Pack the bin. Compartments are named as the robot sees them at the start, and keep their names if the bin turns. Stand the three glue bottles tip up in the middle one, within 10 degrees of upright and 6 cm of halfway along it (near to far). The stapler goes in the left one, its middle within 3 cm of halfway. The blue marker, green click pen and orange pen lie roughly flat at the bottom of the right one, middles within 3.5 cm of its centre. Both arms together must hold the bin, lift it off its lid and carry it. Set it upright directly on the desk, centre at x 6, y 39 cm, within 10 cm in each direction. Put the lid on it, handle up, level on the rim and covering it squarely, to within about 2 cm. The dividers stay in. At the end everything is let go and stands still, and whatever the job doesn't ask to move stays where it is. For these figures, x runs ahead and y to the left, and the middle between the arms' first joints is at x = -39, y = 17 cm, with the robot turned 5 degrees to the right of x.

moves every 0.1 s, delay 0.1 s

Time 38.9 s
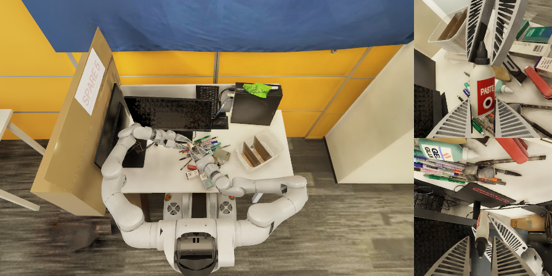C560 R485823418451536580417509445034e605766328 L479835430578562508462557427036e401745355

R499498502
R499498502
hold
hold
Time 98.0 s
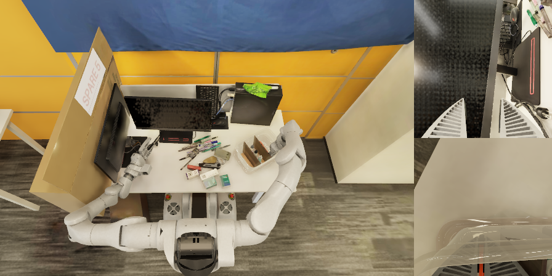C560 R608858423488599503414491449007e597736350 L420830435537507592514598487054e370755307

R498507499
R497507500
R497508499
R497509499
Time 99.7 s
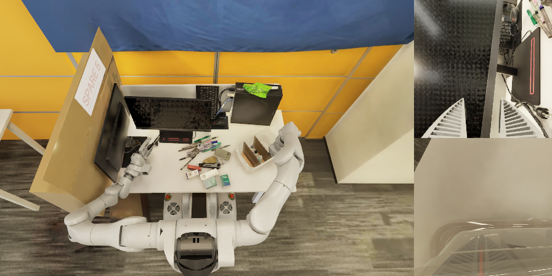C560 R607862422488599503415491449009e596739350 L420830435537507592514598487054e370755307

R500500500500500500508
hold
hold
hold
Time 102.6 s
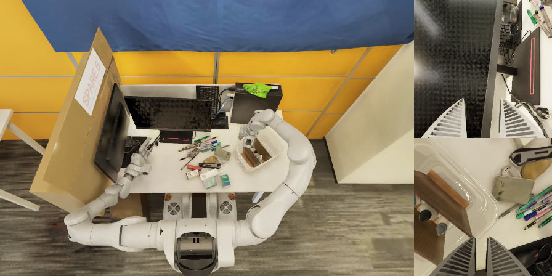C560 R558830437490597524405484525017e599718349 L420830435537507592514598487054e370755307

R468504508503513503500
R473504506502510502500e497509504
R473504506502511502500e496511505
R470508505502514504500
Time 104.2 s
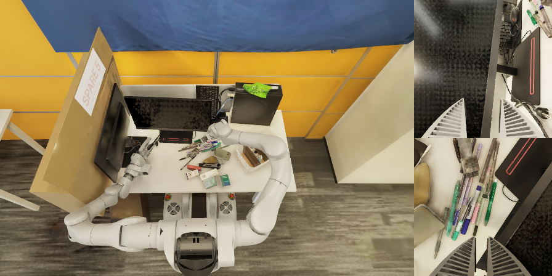C560 R513838449493590542447461575017e580734361 L420830435537507592514598487054e370755307

R475526504502510504500
R483518501501506503500
R490517502501503501500
R492516506501503501500
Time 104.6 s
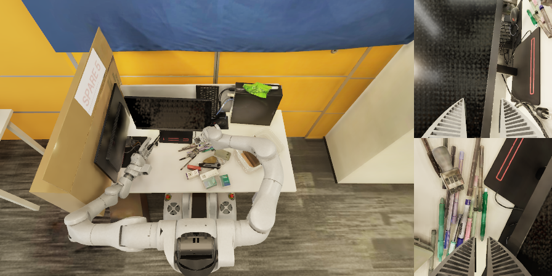C560 R505846451493589545458457580017e572742363 L420830435537507592514598487054e370755307

R492516505
R493513504500502501500
R493510503e493514498
R494508503501501501500e495512498
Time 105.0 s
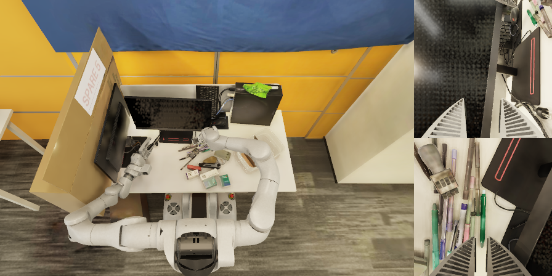C560 R502851453494589545462456581017e568747363 L420830435537507592514598487054e370755307

R498508502
R497505503
R497505503
R496505503501500501500
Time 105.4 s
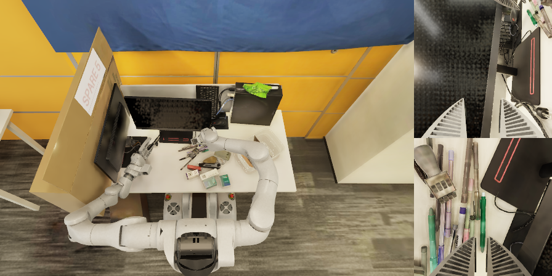C560 R501854454494589546463455581017e566750363 L420830435537507592514598487054e370755307

R495504503
R496503502
R496501502
R497499502
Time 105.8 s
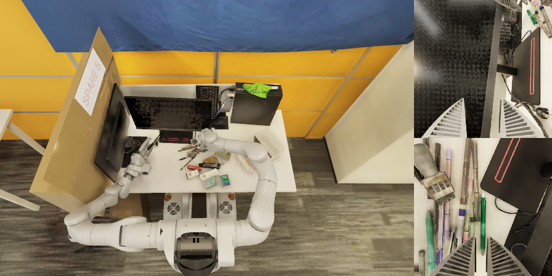C560 R501856454494588546464455582017e565752362 L420830435537507592514598487054e370755307

R497499501
R497499501
R497499501
R498499501
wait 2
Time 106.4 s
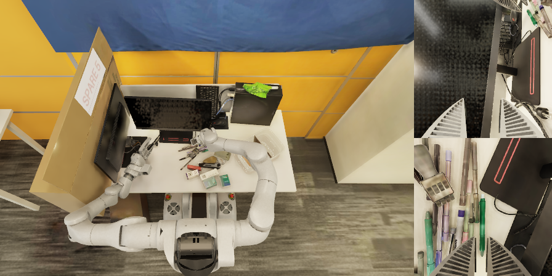C560 R500856454493588546463455581017e564752362 L420830435537507592514598487054e370755307

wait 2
R499507505500500500494
R498513508500501500494
R498513506
R498511504
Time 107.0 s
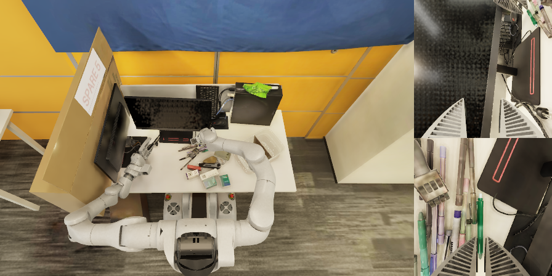C560 R500859457494588547464454581012e562754362 L420830435537507592514598487054e370755307

R499510504
R499509504
R500508504
R500506504
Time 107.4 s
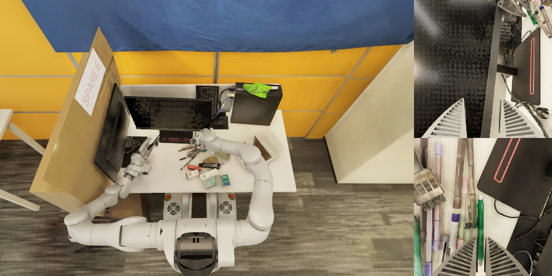C560 R499862458494588546464455581012e559757361 L420830435537507592514598487054e370755307

R500504502
R500503502
R501504503
R501505503
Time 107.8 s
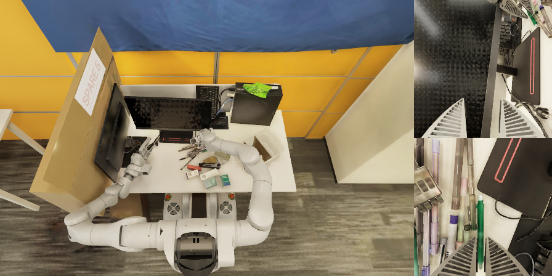C560 R499864459494588546464455581012e558758361 L420830435537507592514598487054e370755307

R501503503
R501502502
hold
hold
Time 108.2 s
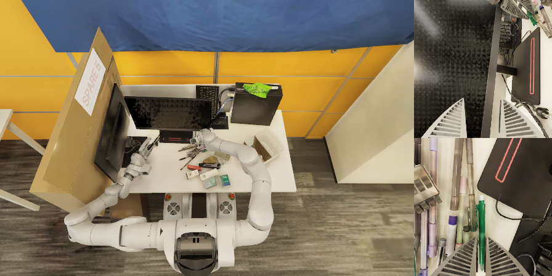C560 R499865459494588546464455582012e557759361 L420830435537507592514598487054e370755307

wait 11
R501501501500500500495
R501501501500500500495
hold
hold
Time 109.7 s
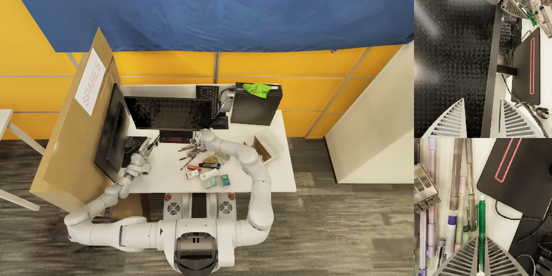C560 R499865460493588546464455581008e558758361 L420830435537507592514598487054e370755307

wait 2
R502479491
R504458482
R513445483500497498500
R518444484499493496500
R526454488499489493500
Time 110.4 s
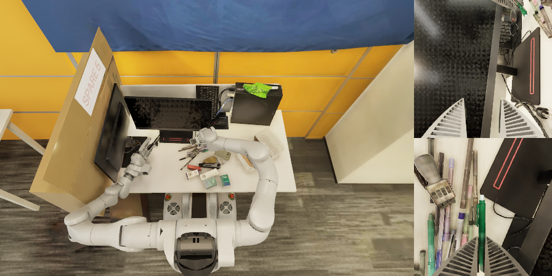C560 R500851452492589545459456580008e567748363 L420830435537507592514598487054e370755307

R528461493500485491500e530466496
R527467493499483491500e527471494
R527473492498484491500
R527473494498484491500
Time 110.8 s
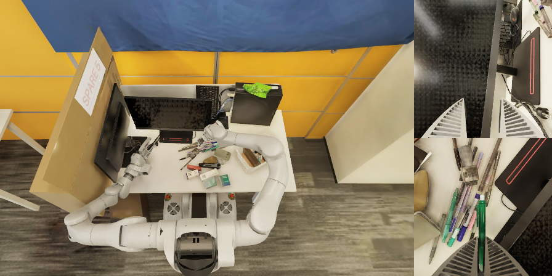C560 R509837447494591541438464570008e579735362 L420830435537507592514598487054e370755307

R526473494498483492500
R529475494498483492500
R531477493498484492500
R533479494498484492500
